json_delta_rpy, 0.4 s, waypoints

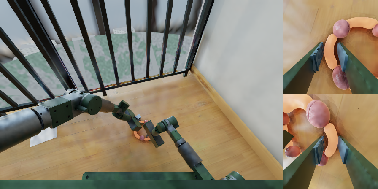R 500 -53 18, 20 15 -97, -82 -51 -25, 29. L 614 12 21, 27 -46 -84, -87 -49 -1, 30. Base. Camera 143 2 922, 63 0 -77, 0 -100 0

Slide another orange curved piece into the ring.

{"right": {"position": {"x": -8.6, "y": -0.4, "z": 33.3}, "rotation": {"roll": 0.1, "pitch": 0.1, "yaw": 0.4}, "grip": 0.33}, "left": {"position": {"x": -11.2, "y": 15.3, "z": 27.9}, "rotation": {"roll": 0.1, "pitch": 0.1, "yaw": -0.3}, "grip": 0.33}}
